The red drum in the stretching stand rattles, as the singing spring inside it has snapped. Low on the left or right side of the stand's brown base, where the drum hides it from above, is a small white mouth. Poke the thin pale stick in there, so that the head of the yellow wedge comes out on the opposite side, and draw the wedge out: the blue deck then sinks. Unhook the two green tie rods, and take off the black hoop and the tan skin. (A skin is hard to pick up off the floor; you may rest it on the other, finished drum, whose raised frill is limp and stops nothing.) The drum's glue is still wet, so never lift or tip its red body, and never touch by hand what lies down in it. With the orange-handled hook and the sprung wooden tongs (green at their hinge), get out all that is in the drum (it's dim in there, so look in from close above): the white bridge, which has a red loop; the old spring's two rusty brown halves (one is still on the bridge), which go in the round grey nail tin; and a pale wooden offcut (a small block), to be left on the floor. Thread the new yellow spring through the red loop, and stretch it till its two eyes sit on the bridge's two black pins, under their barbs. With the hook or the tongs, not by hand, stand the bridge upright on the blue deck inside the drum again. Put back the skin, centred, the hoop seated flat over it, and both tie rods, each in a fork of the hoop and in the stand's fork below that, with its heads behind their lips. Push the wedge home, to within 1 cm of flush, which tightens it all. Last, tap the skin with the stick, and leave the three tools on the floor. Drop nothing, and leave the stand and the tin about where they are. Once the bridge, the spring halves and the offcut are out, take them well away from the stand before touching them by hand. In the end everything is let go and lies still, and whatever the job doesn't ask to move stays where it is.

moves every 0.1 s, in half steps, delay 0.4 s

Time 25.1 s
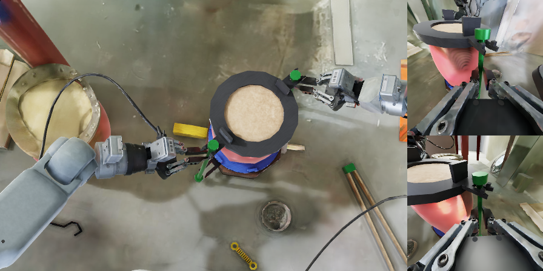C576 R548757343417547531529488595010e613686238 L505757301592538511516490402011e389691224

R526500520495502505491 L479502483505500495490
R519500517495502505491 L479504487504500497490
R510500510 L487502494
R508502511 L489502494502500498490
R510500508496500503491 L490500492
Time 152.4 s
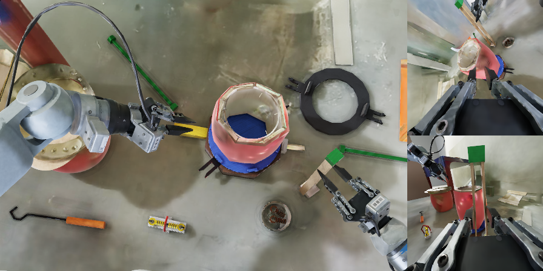C576 R562749294437510577578502563029e599689162 L496737313582556506464561430019e376672241

R498450500e498486478
R496470501e491494485
R496488501
hold
hold
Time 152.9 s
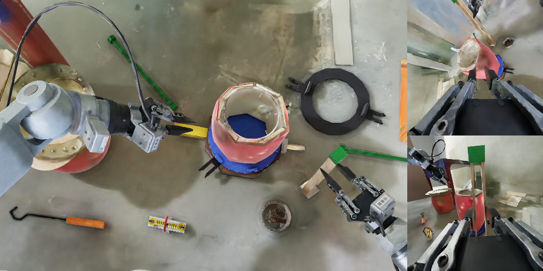C576 R562742293437510577578502563029e601686160 L496737313582556506464561430019e376672241

hold
R506512487494496489490 L477516486494496511517
R512524474486492478490 L455534474488492522517
R514520473486492478473 L456534469488492522513
R512518474486492480476 L458532469489492520500
R511522470486490478483 L453536466488492522500
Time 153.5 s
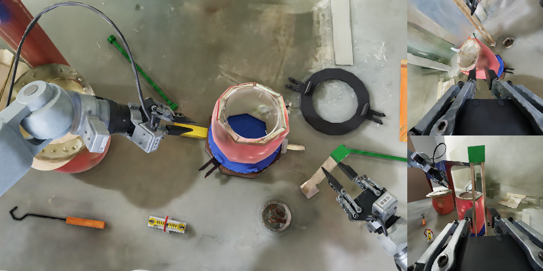C576 R562740293437512577577502563029e601685158 L495738312581558506463560429021e375671241

R512520474486492480483 L458534469487492521500
R512520474486492480483 L458532467487492521500
R513524469486490476490 L451538462486492525500
R512520474486492480490 L458534467487494521500
R509522472486490480490 L460534469487492521500
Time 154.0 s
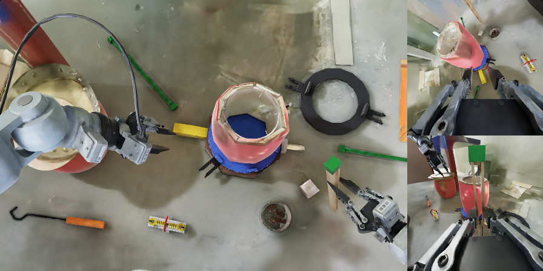C576 R565747286436534569572496569018e608676156 L483747306568573506459544420035e371663240

R511530470486488478490 L451540466486490525500
R512526474488490480490 L458534467487492521500
R510528474488492480490 L458534467487494521500
R511534470486490478490 L451540464486492525500
R507532472488490480490 L458536469487492521500
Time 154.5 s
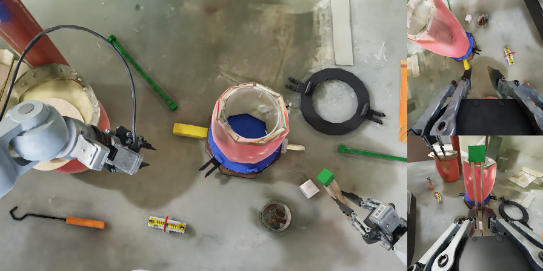C576 R568755278439554558565492575018e614668156 L471756299551586502459526413035e370659240

R507534472488490480490 L460536471489492518500
R507538470486488480490 L454542470490492522500
R508538474488488480490 L456542467490492522500
R508538474488488480490 L458542467489492518500
R507540472488488480490 L456546467489492518500
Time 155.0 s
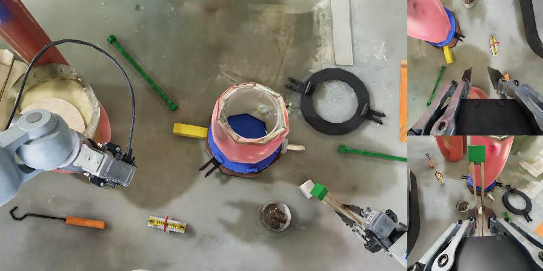C576 R572763271447571546557489582018e619663159 L459766291533594494462508408035e370659240

R507542472488488480490 L453550466489490520500
R503526483494492489490 L474530478494494513500
R501524484494492489490 L472530479496496511500
R508536478491490483490 L463540474495494515500
R507542472489488482490 L455552461491490520500
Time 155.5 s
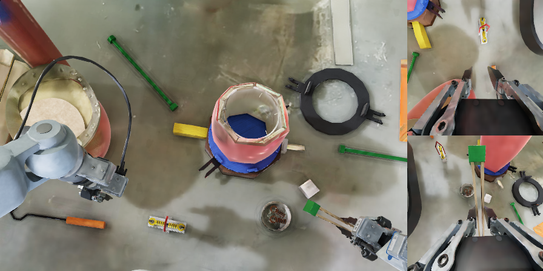C576 R575774263458585533546489588018e623662163 L447777283516598488468493405035e371663240

R505528483492492487490 L470538469492494514500
R505530483492492487490 L468536471492494512500
R508538478491490483490 L460544471493492516500e514532485
R507544472489490482490 L455552463491492520500e518538485
R503530481492494487490 L470538469492494514500
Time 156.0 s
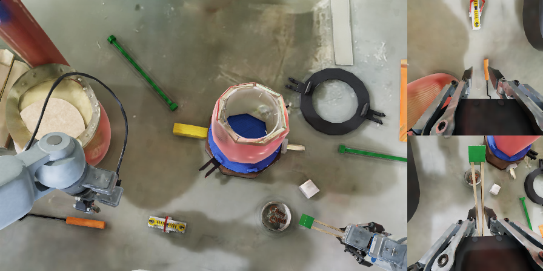C576 R577783258468592523537490592018e624664167 L438786276504598483476485404035e373667239

R503532481492492487490 L478546480495496509500
R510540476491488481490 L482560489497496507500
R509546470488488480490 L481572483495496507500
R503528481492494489490 L484544491497498507500
R504536479490492488490 L491516495e510516488
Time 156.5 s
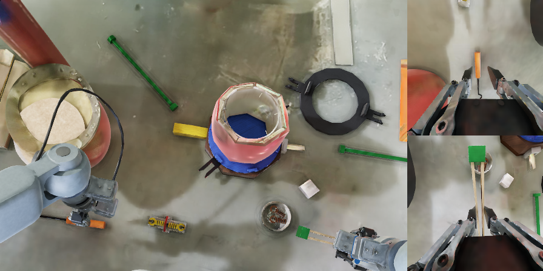C576 R579791252480597514529493595018e623669171 L430796269493597477483476404035e376674237

R515554471488488478490 Le506510487
R504542475491492485490
R500534486495496493490
R509538494497496492490e473534499
R503544493e467538496
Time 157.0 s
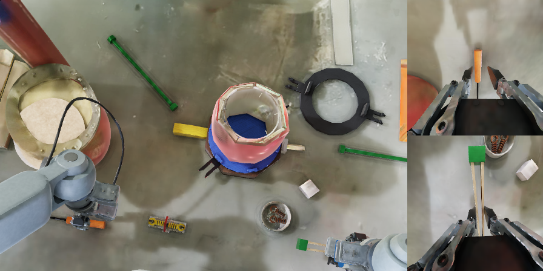C576 R582801247495600504519497598018e621676175 L427806267489596475485474405035e380680235

R501544494
R506530497
R504518499
R502508500500500500528 Le504506489
R502504500500500500528e491506495 Le504506489
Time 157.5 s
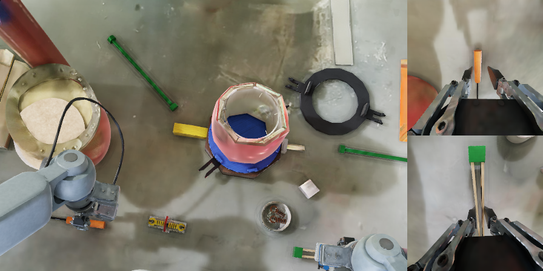C576 R582811244501600500515500599018e615684176 L427806267489596475486474405035e380681234

R502500500500500500524e493504495
R500500498498500500506
hold
hold
hold
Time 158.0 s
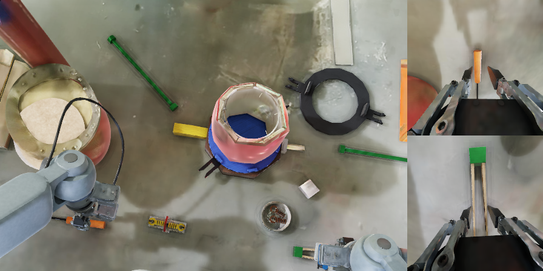C576 R583814244501600500515500599042e613686176 L427806267489596475486474405035e381682233

R500484500
R500470500
R500464502
R500470500
R500476500e495494481
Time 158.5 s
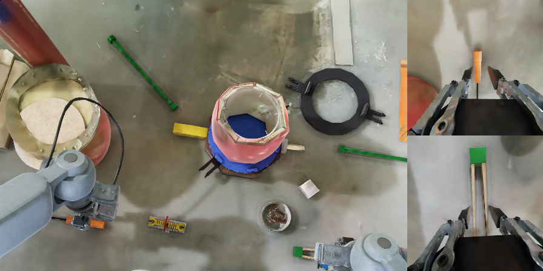C576 R583814243501600499515501599045e613686176 L427806267489596475486474405035e381682233

R500480500e488500480
R496484501
R500484500
R502484500 Le502506489
R502484500e493498485 Le504506489
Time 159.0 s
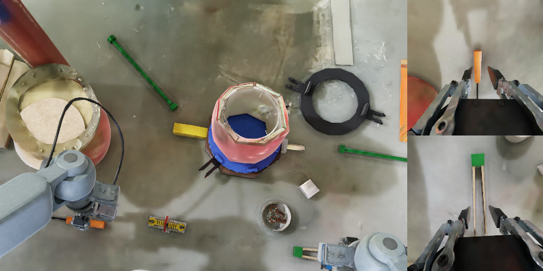C576 R583807243502600499515501599045e615683174 L427806267489596475486474405035e381682233

R500490500e489502486
R498496500
hold
hold
hold
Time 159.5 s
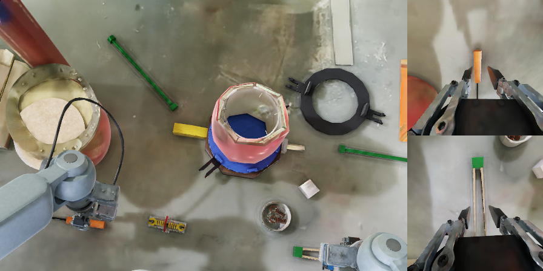C576 R583803243502600499515501599045e614683172 L427806267489596475486474405035e381682232

R489480520505496507474 L500508500
R479460540509490515474 L500518500
R479450553511488516481 L498522500500498500500
R479448554511488516494 L498524498
R479448554509488519500 L498524500
R481448554509488517500 L500522500
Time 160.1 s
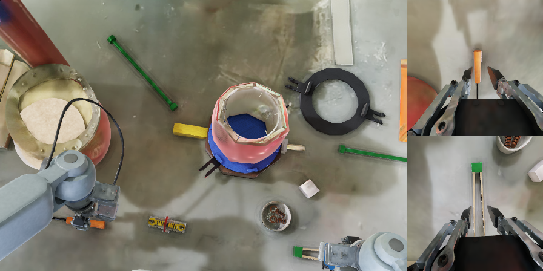C576 R581801245497600501513500599031e614682171 L427807267489596475486474405035e382683232

R481450554511488516500 L498514502
R477450553511488516500 L498508502
R481450552511490516500 L500506502e506508489
R479448553511488516500 L500504502502498500465e506508487
R481450552509488517500 L502502498500498498465
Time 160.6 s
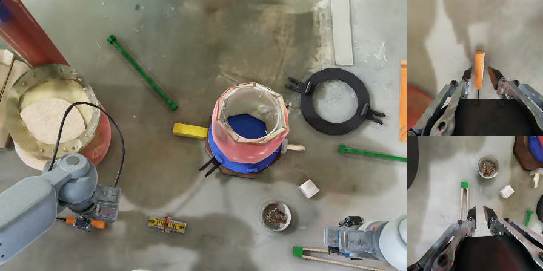C576 R574788258481598508503493600019e618679174 L426813266489596475486473405035e384686231

R481450552509488517500 L500500500500500500475
R479442563512486520500 L505456503502498498482
R472432572514484524500 L509412505503496495482
R472426580516484523500 L530406511510486486482
R469428577514484524500 L555422511514478477490
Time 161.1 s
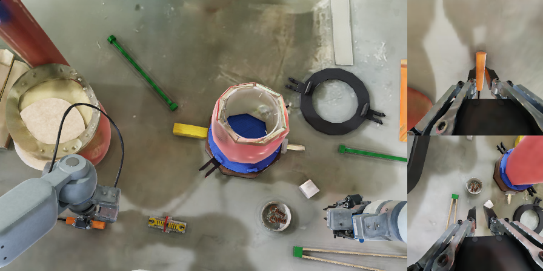C576 R567775270464592513493484598019e620679178 L426814266490596475487474404019e384686229

R469428579515484526500 L556430508514476475490
R469428579515484526500e508510566 L555430511514476475490e486468433
R469428577513484526500e511504573 L555430511516474475490e494474422
R473430574512482524500 L556430508515472473490
R486462547508490513500 L552434509514476477490
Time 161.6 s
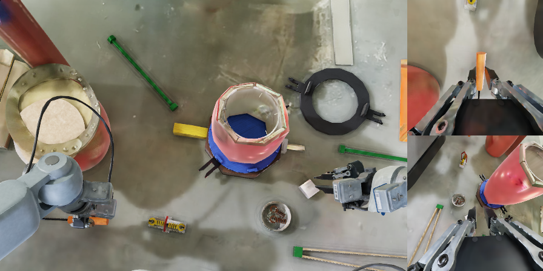C576 R559757287443580516484470594019e621682188 L433796268503598481496481402019e377676224

R498490521 L550440509515478479490
Re519476505 L538458506509484484490
Re521472506 L538458506509482484490
R504502499 L547452512513478481490e535506423
L541460505509484484490e533508435
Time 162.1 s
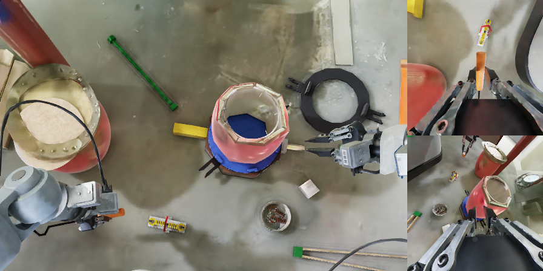C576 R552742302427567515479457588019e621685202 L446780271527596497516492402019e376670206

L540460507509484484490
L549454514513480481490
Re513484502 L544462506509484484490
Re513482502 L544464506509482484490
L551458511513478481490
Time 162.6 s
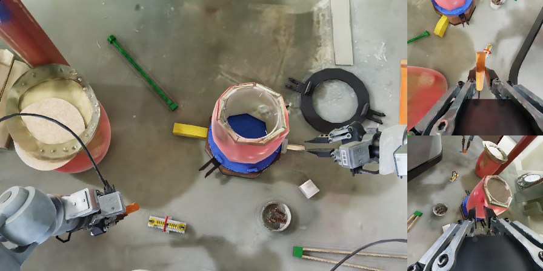C576 R552743302427567515479457588019e624682203 L456770272540591511531497405019e383670190

L545464504509484484490
L546464508510484486490
L555460513513478483490
L551466503509482484490
L551468503509484484490
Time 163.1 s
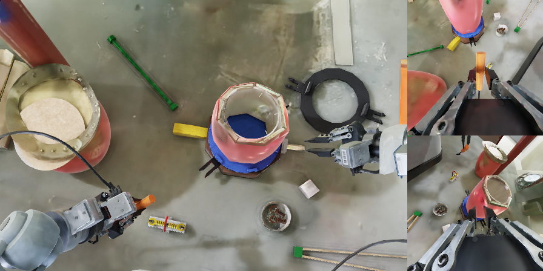C576 R552743302427567515479457588019e625680204 L468760275550582527546501411019e393670175

Re508490501 L559464510513480481490
Re508488501 L551470503509484484490
L551470503509482484490
L559464510513478483490
L553470503509484484490e514490487
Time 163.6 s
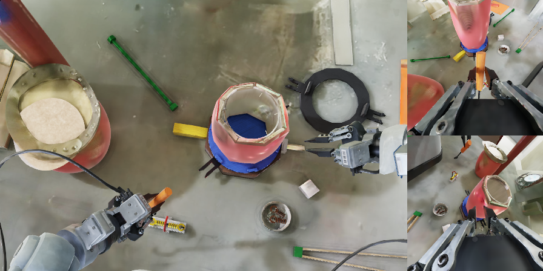C576 R552743302427567515479457588019e625680204 L479752278554572544561502421019e405670164

L552472505509484484490e498492498
L554474505509482484490
L551482499505486485490
L526508499503492493490e480510516
L508528501e457518530
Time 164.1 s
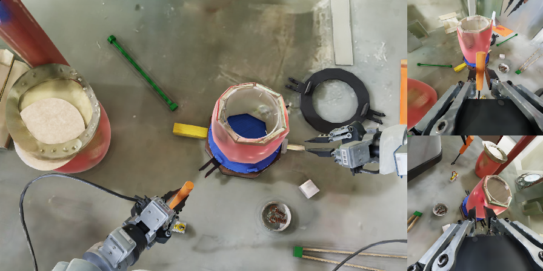C576 R552743302427567515479457588019e626678204 L491744280554559560573501432019e415668157

L508530499
L506524501502500498490
L504518501
L502518500e475512521
L502514502e470512526
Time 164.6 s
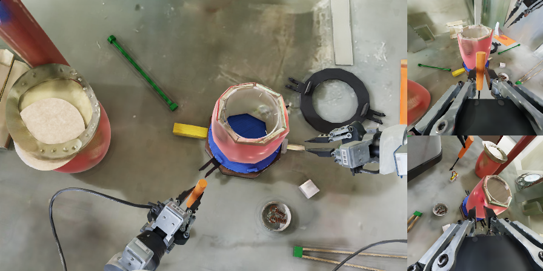C576 R552743302427567515479457588019e626678204 L498744281553553567579499439019e414669158

L506514501
L506514501
L502510502
L503504504e490504510
L503498504e490504510
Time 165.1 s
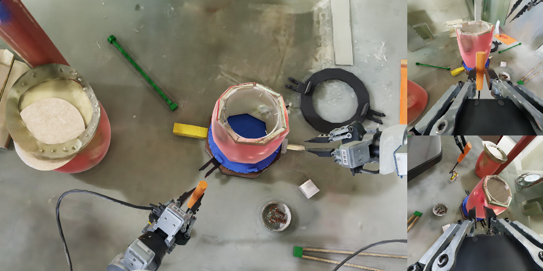C576 R552743302427567515479457588019e626678204 L498749281553552567579499439019e411672162

L502498502
hold
hold
hold
hold
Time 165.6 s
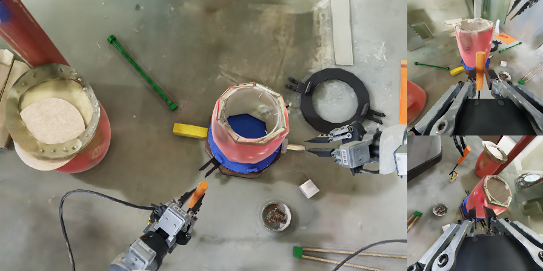C576 R552743302427567515479457588019e626678204 L498751281553552567579499439019e409673163

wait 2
L498512502502500498490
L492528503
L482530503
L475516508
L472502513
L472498513
L472498511
L471496509
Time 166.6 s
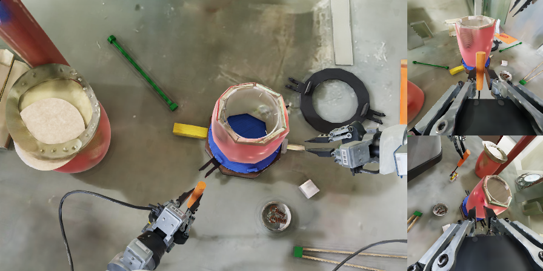C576 R552743302427567515479457588019e626678204 L497754282554551567579498439019e409674164

L481498505
L492498503
L500484500
L500468500
L502458500
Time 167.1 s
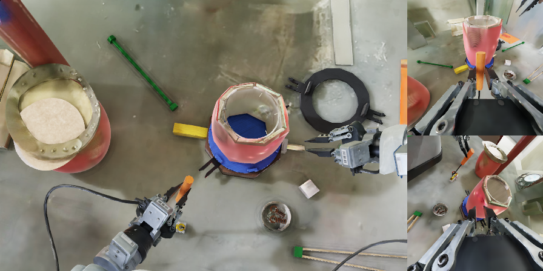C576 R552743302427567515479457588019e626678204 L490754285553551567579498439019e406673166

L502458502
L502454510
L499448516504502497490
L496426545507508495490e464500529
L490414571509514492490e452514551
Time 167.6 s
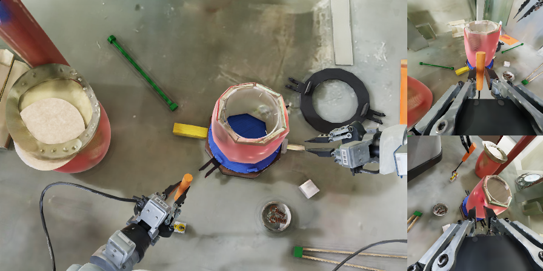C576 R552743302427567515479457588019e626678204 L490748285554551567579498439019e404671165

L488398590513516492490
L486400590513516494490
L489398585513516494490
L490398583513516494490
L495394574511516494490
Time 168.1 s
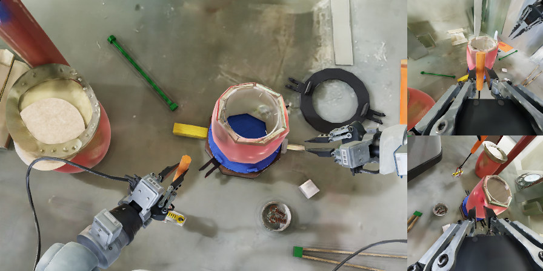C576 R552743302427567515479457588019e626678204 L490733294560547564574496433019e397671171

L500392569511516494490
L507386560511516492490
L510386555509516492490
L513382550509516494490
L516380546509516494490
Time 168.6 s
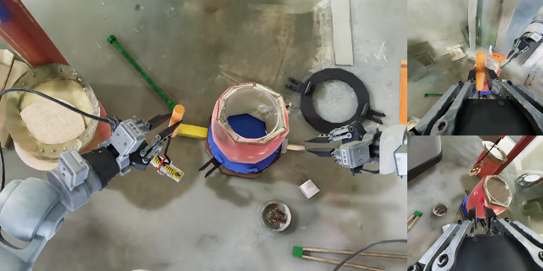C576 R552743302427567515479457588019e626678204 L489709313573538558563496423019e389678189

L525388538509516492490e464482606
L529396536509514492490e462468604
L547426522508512490490
L563446509508512488490
L574476493506510487490e502500555
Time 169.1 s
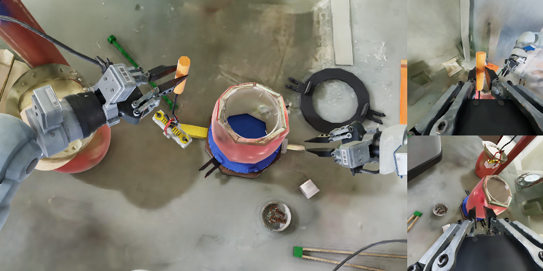C576 R552743302427567515479457588019e626678204 L493680324583529548551496414019e383682212

L575492487508508486490e505506540
L571508479504508489490
L545504488501504494490
L535502492503502495490
L535504492505502493490
